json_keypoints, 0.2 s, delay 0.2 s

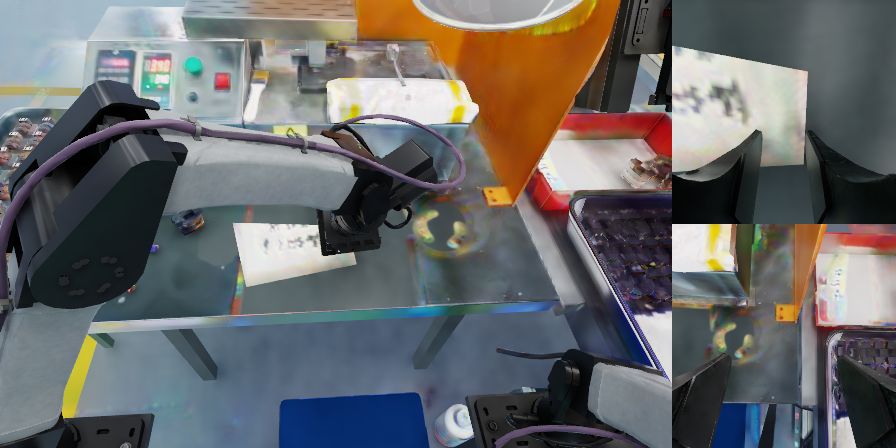R 275 -352 309, 84 1 -55, 2 -100 1, 87. L 281 -55 19, 53 7 -84, 12 -99 -1, 35. Camera -78 -4 551, 60 -6 -80, -6 -100 3
{"right": {"points": [174.5, -353.5, 374.5, 273.6, -298.5, 307.9, 276.2, -405.5, 309.5]}, "left": {"points": [217.0, -63.7, 120.1, 283.8, -82.1, 18.4, 277.4, -27.4, 19.1]}}

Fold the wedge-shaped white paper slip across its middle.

{"right": {"points": [174.5, -353.4, 374.5, 273.6, -298.5, 308.0, 276.2, -405.4, 309.6]}, "left": {"points": [218.1, -64.2, 120.5, 282.5, -65.7, 18.8, 280.2, -45.9, 19.0]}}
